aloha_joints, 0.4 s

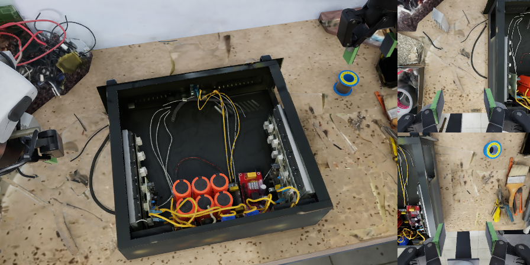R joints -13 9 13 -106 -3 110 1, 581 -346 271, -8 -1 -100, 2 -100 1, 64. L joints -19 -21 7 -147 10 143 -20, 480 236 272, 32 0 -95, 2 -100 0, 63. Camera 204 30 771, 48 -9 -87, -19 -98 0
[-0.338, -0.365, 0.122, -2.564, 0.181, 2.500, -0.354, 0.72, -0.223, 0.166, 0.220, -1.846, -0.057, 1.918, 0.012, 0.73]

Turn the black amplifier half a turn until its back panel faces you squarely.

[-0.342, -0.373, 0.124, -2.566, 0.177, 2.495, -0.353, 0.73, -0.226, 0.160, 0.222, -1.852, -0.056, 1.927, 0.012, 0.73]
